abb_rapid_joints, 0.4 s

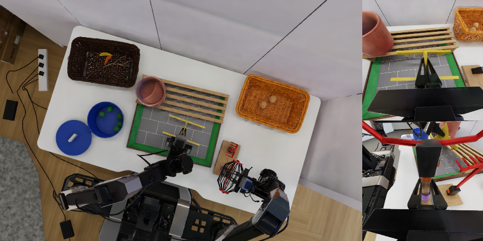R joints -20 129 -55 50 72 -124, 280 -269 107, 19 95 -25, 98 -19 1, 19. L joints -54 136 -90 -4 43 -31, 400 -49 135, 88 -5 -47, -7 -100 -1, 4. Camera 395 -37 1415, 3 1 -100, 27 -96 0
T_ROB_R: MoveAbsJ [-19.7,129.4,-55.4,49.8,72.5,-124.3], vmax, fine, tool0;
T_ROB_R: g_MoveTo 18.7;
T_ROB_L: MoveAbsJ [-54.0,136.1,-90.1,-3.8,43.3,-31.5], vmax, fine, tool0;
T_ROB_L: g_MoveTo 3.9;

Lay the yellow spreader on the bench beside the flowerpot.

T_ROB_R: g_MoveTo 0.0;
T_ROB_L: MoveAbsJ [-45.3,150.6,-121.4,10.3,41.1,-28.3], vmax, fine, tool0;
T_ROB_L: g_MoveTo 0.0;
